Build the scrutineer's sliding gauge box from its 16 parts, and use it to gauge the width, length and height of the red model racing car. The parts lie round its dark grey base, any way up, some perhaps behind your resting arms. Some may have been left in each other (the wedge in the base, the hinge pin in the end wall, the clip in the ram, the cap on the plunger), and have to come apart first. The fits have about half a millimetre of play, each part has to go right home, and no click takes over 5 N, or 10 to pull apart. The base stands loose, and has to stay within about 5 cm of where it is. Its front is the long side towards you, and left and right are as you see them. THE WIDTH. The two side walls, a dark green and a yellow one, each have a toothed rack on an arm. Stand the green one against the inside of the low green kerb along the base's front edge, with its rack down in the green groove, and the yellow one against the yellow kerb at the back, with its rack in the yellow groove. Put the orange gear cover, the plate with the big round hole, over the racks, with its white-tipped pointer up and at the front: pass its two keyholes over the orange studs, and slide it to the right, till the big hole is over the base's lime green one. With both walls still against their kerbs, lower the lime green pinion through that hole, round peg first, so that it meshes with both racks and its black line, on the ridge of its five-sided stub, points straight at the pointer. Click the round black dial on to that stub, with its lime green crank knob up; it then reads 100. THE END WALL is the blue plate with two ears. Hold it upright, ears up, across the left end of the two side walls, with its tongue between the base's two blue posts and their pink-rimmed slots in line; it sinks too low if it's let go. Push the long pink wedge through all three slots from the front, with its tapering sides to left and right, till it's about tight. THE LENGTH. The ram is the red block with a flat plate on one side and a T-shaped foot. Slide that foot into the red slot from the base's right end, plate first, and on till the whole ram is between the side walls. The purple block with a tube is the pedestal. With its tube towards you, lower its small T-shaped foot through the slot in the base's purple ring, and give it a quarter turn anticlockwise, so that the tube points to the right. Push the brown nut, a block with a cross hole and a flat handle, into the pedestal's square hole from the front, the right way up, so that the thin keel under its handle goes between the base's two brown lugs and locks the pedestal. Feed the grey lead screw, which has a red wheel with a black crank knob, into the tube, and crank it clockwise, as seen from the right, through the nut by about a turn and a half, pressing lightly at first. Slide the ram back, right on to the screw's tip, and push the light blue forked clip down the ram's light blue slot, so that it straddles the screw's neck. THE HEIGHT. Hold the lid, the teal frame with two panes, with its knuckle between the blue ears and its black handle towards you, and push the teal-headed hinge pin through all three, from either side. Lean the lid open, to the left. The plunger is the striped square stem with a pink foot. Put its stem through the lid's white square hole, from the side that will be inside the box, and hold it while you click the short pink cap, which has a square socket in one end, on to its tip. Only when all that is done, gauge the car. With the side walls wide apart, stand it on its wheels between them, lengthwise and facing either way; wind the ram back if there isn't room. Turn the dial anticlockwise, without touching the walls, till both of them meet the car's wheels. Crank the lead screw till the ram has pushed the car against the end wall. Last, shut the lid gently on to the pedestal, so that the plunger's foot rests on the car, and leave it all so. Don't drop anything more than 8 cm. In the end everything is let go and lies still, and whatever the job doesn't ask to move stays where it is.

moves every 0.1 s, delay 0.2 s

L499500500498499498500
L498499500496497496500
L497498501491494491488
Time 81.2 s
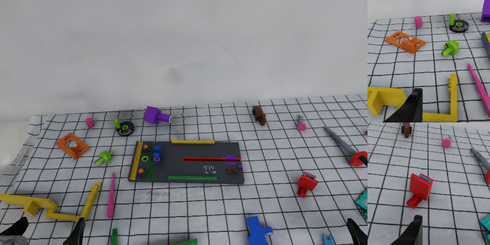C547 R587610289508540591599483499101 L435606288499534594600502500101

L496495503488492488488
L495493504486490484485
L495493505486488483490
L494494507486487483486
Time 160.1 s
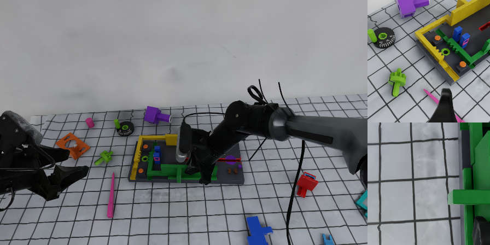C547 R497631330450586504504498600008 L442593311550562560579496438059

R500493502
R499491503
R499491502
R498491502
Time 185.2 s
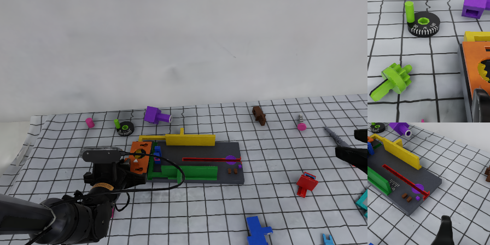C547 R573587316450552569581499559059 L457626333504548587600496497010

L500505500
L500503500
hold
hold
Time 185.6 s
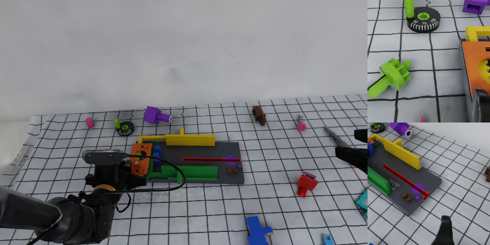C547 R573587316450552569581499559059 L457627334504548588600496497010

hold
hold
hold
hold
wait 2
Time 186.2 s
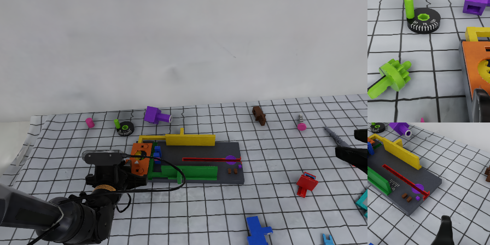C547 R573587316450552569581499559059 L457628334504548588600496497010

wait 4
L502500499
L504500499
L506501499
L506500500
L505501500
L507501500
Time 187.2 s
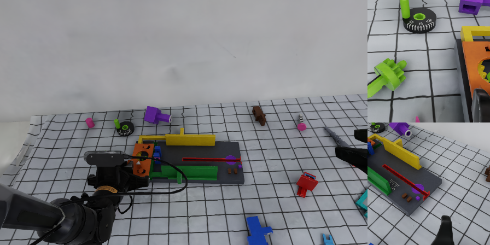C547 R573587316450552569581499559059 L458628333505547588600496497010

L507500501
L507500501
L505500501
L504501501
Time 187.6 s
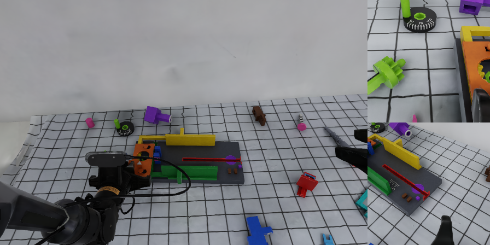C547 R573587316450552569581499559059 L459628333504547588600496498010

L504500501
L504500501
L503500501
L502501501
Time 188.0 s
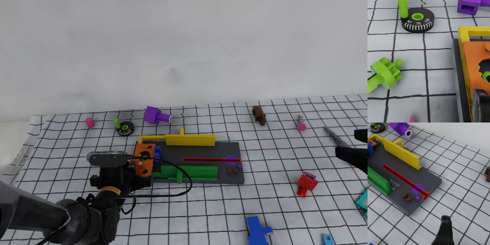C547 R573587316450552569581499559059 L460628333504547588600496497010

hold
hold
hold
L501500500500500500514
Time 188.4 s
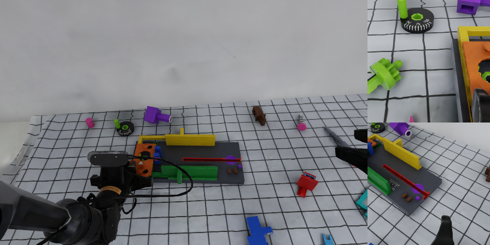C547 R573587316450552569581499559059 L460628333504547588600497497011

L501500500500500500509
L501501500500500500506
L497500500
L497500500
L497500500
